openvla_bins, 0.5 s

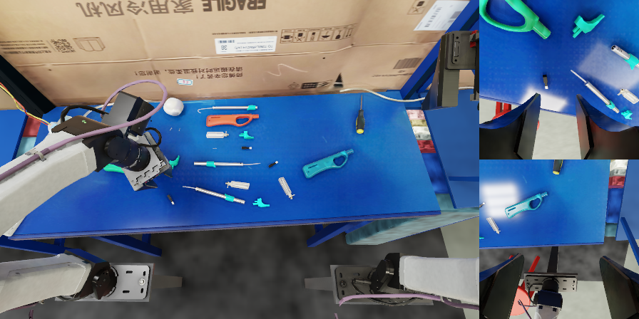R 354 -95 455, 1 -8 100, 100 0 -1, 87. L -190 44 669, 7 19 98, 83 -55 5, 40. Camera 702, -1 -41 -91

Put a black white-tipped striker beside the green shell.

128 128 128 128 128 128 255 130 135 137 119 126 127 116
